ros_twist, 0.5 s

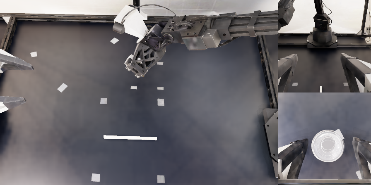R 232 -7 53, 20 42 -89, 90 -44 -1, 58. L 6 175 311, 1 -100 1, -100 -1 0, 58. Camera -196 -31 697, 44 1 -90, 3 -100 0

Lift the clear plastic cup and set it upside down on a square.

right_twist: {linear: {x: 0.000, y: 0.000, z: -0.001}, angular: {x: -0.01, y: -0.01, z: 0.00}}
right_gripper: {position: 0.058}
left_twist: {linear: {x: 0.000, y: 0.000, z: 0.000}, angular: {x: 0.00, y: 0.00, z: 0.00}}
left_gripper: {position: 0.058}
